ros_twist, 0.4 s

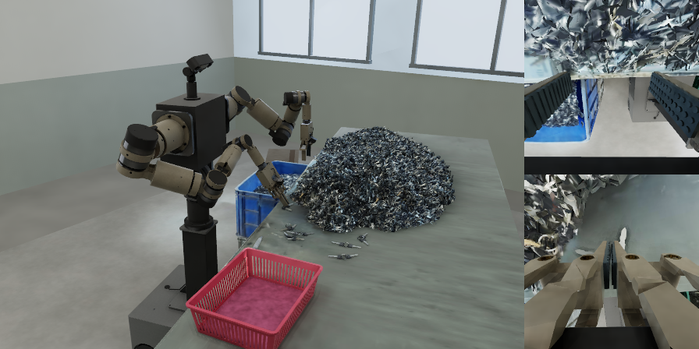R 417 0 31, 50 15 -86, -13 -96 -25, 2. L 389 445 87, 3 -2 -100, -3 -100 2, 76. Camera 941 -1742 820, -32 88 -34, 94 34 0

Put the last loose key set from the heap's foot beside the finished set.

right_twist: {linear: {x: 0.003, y: -0.004, z: 0.036}, angular: {x: 0.00, y: 0.00, z: 0.00}}
right_gripper: {position: 0.000}
left_twist: {linear: {x: 0.000, y: 0.000, z: 0.000}, angular: {x: 0.00, y: 0.00, z: 0.00}}
left_gripper: {position: 0.076}
